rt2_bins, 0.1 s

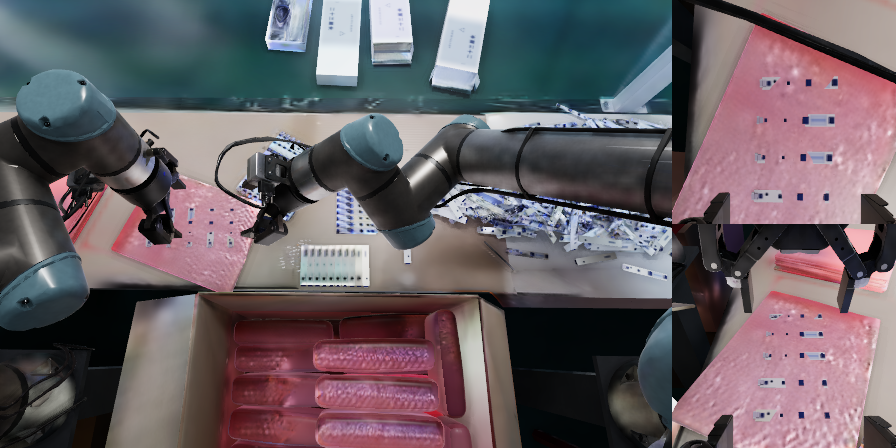R 322 171 98, -4 71 -70, 100 6 0, 88. L 316 291 107, 0 0 -100, 100 7 0, 87. Camera 73 3 745, 33 1 -94, 1 -100 -1

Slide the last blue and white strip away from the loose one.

1 128 128 128 128 128 128 0 128 128 128 128 128 128 0
